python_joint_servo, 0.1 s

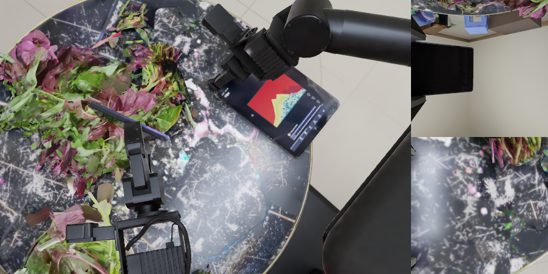R joints -12 -34 32 -92 -71 49 -40, 427 -219 -1, 42 2 -91, 5 -100 0, 107. L joints 24 19 -14 -120 100 17 0, 392 55 247, 80 -60 0, 0 0 100, 67. Camera 200 96 898, 16 -17 -97, -73 -68 0
right.servo_j([-0.202, -0.595, 0.565, -1.600, -1.243, 0.861, -0.696])
right.gripper.move(0.107)
left.servo_j([0.419, 0.329, -0.246, -2.090, 1.741, 0.289, 0.008])
left.gripper.move(0.067)

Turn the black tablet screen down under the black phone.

right.servo_j([-0.207, -0.612, 0.529, -1.657, -1.307, 0.910, -0.755])
left.gripper.move(0.026)
